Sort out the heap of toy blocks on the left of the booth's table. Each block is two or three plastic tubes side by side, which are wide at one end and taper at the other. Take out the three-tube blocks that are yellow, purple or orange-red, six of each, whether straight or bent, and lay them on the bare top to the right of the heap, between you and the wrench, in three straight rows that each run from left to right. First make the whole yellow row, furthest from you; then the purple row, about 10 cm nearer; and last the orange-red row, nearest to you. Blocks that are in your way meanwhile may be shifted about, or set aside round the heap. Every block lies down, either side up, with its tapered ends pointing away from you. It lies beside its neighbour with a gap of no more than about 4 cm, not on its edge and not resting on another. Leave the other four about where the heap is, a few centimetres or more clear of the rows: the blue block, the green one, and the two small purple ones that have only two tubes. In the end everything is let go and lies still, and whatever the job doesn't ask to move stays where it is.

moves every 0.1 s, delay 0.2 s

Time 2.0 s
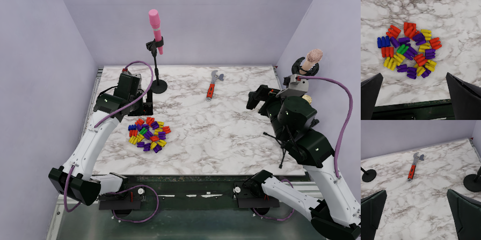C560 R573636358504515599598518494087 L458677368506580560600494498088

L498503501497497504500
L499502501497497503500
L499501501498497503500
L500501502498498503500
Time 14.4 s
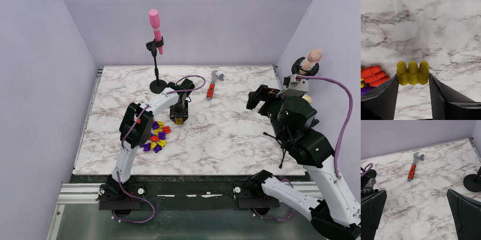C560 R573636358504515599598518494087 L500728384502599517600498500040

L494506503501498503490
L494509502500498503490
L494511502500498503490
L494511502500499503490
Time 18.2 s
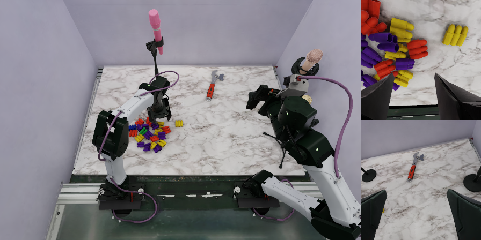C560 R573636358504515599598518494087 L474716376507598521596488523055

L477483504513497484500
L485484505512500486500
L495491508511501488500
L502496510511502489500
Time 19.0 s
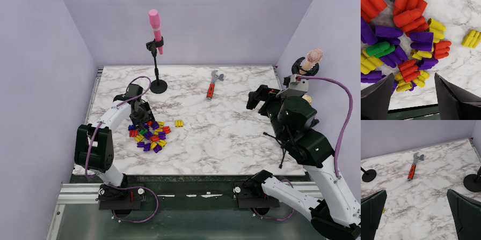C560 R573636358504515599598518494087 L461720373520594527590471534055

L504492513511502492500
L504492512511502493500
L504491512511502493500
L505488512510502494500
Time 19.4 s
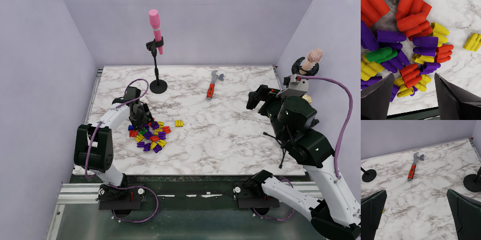C560 R573636358504515599598518494087 L460722373522593529588468535055

L505485512510503495500
L506484512510503495500
L506484511509503496500
L506485510509503496500
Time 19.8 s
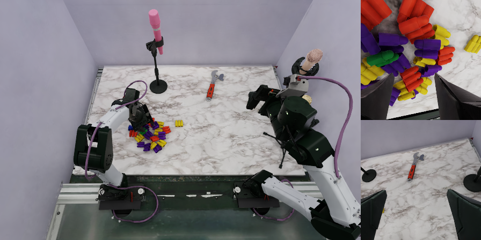C560 R573636358504515599598518494087 L460723373523592530587466535055

L505485509508503496500
L505486509508503496500
L503491506505502497500
L502497503502501499500
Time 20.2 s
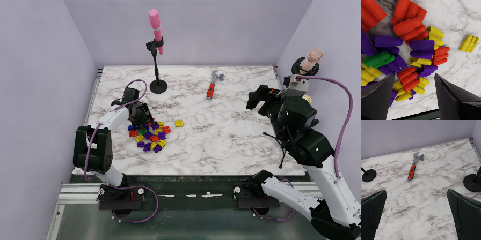C560 R573636358504515599598518494087 L461720375527589536587461531055

hold
hold
L500502499
L500502499
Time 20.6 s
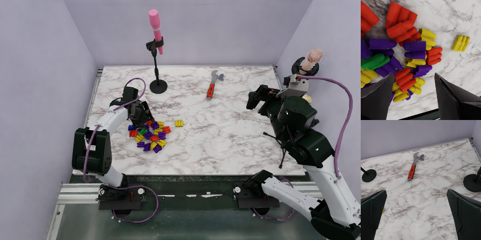C560 R573636358504515599598518494087 L461719376528589537587460530055

L500502499
L500502499
L499502499
L499502500
L499502500
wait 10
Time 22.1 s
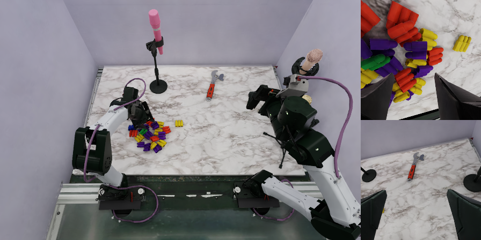C560 R573636358504515599598518494087 L461720376527589537587461531055

L505506501501499498500
L510514502501498497500
L513520503501498497500
L514524503
L512518504
L509510506503499498500
L506505506503499499500
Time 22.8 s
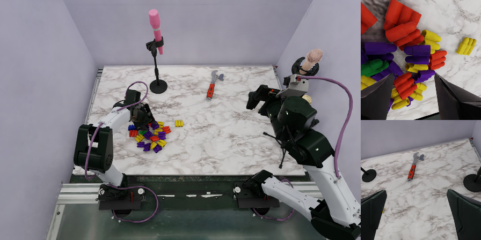C560 R573636358504515599598518494087 L463726376528589535586460532055

L505503504503499499500
L505503502
L504503501
L504503500
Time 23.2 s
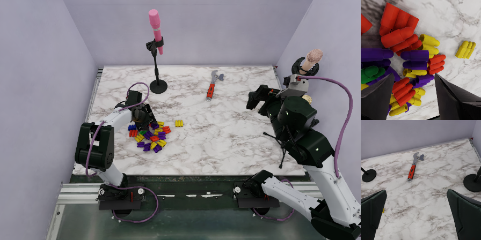C560 R573636358504515599598518494087 L464726377528588537586459532055

L505505500
L505506500
L505507501
L504508502
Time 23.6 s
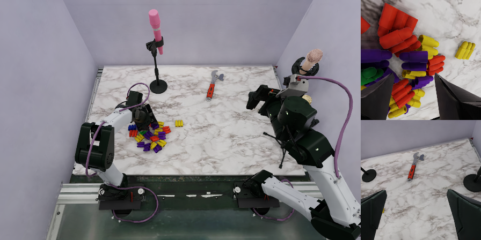C560 R573636358504515599598518494087 L465727377529588537585459532055

L504509502
L505509502
L505509503
L504507502
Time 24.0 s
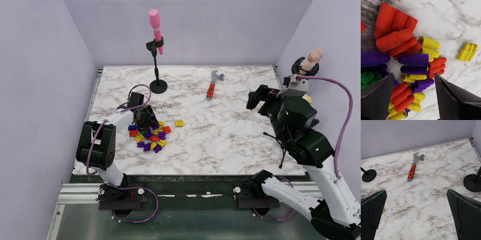C560 R573636358504515599598518494087 L466730377529588537585459532055

L503505502
L502502501
L501501501
hold
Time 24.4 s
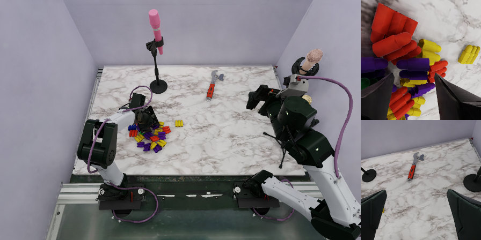C560 R573636358504515599598518494087 L467731378529588538585459532055

hold
hold
hold
hold
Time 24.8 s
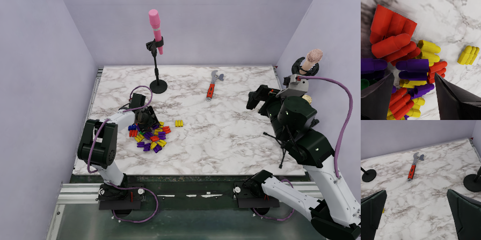C560 R573636358504515599598518494087 L467731378529588538585458532055

hold
L500500500500500500466
L500500500500500500466
L500500500500500500475
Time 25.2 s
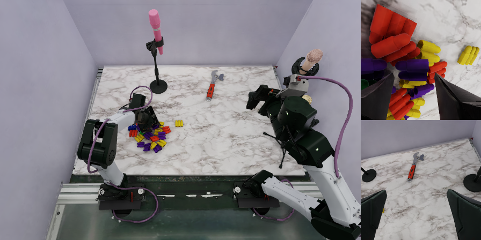C560 R573636358504515599598518494087 L467731378529588538585458532046

L500500500500500500486
L500500500500500500486
L500500500500500500486
L500496500
L499492500
L499485500
L498478499
L498465502
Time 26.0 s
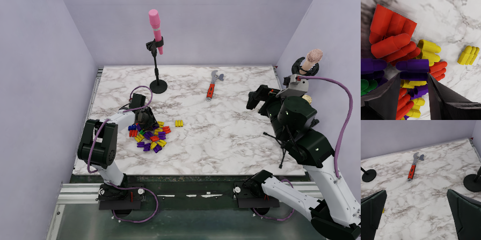C560 R573636358504515599598518494087 L467732377529588538585458532036

L498452506
L502451519504506505490
L505459526505512510490
L507474528504517516490
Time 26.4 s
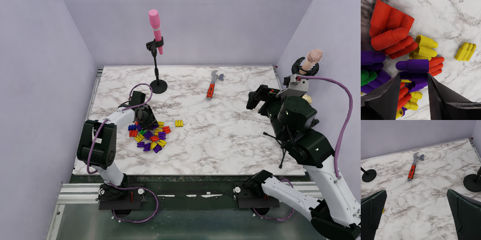C560 R573636358504515599598518494087 L467724379528589537585459532036

L508491524501519519490
L505502519499520521490
L502502519499520522490
L500500522501520521490
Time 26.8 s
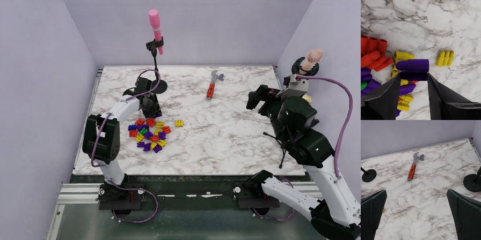C560 R573636358504515599598518494087 L472719390523590538594470516036

L501501524501521521490
L499506519500519519490
L497511514499518518490
L495513507499514515490
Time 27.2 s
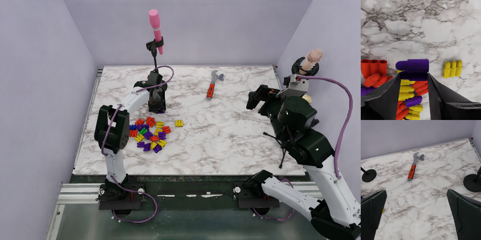C560 R573636358504515599598518494087 L475721398513592536599487497036

L494513504499511512490
L494505503500508508490
L495504504501505505490
L496503504502503503490
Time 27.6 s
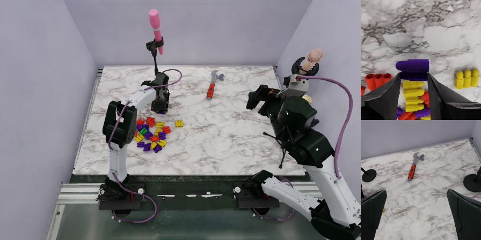C560 R573636358504515599598518494087 L475728399506594532599498486036

L497503504502502502490
L497506503
L497508502
L497508501
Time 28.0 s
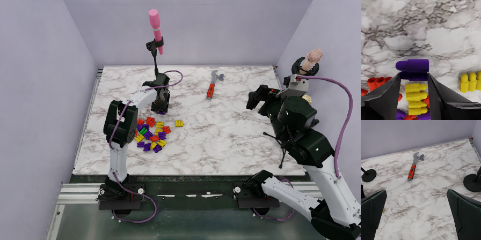C560 R573636358504515599598518494087 L475729399506594534599499485036

L497508501
L497508501
L498507502
L498507501
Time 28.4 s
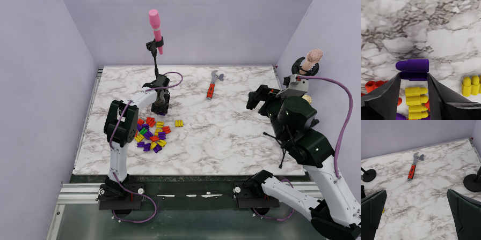C560 R573636358504515599598518494087 L475731399506594534599499485036

L497505501
L497503500
L497501501
L497501501
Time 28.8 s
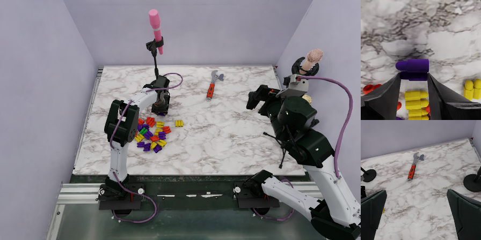C560 R573636358504515599598518494087 L475733400506594534599499485036

L497501500
L497501500
L497501500
L498501500
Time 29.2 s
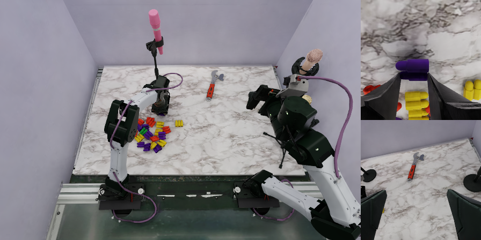C560 R573636358504515599598518494087 L474733400506594534599500484036

hold
hold
hold
hold
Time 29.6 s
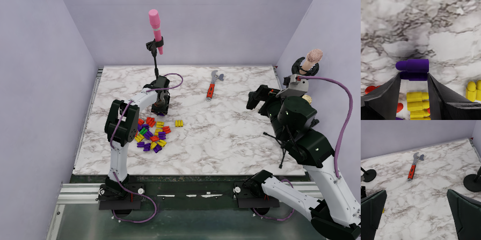C560 R573636358504515599598518494087 L474733400505594534599501483036

hold
L500499500500500500517
L500499499500500500517
L500499500500500500515
hold
